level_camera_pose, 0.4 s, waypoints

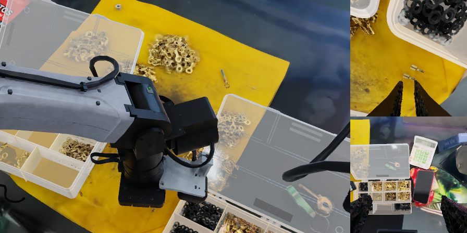R 234 433 166, 24 88 41, 86 0 -51, 94. L -54 713 296, -4 100 -1, -6 -1 -100, 18. Camera 739, -1 85 53, 100 1 0
R559608291524588541586500449094 L487678324496600499494499400018

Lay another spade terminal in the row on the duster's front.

L490673334499600501429500430019
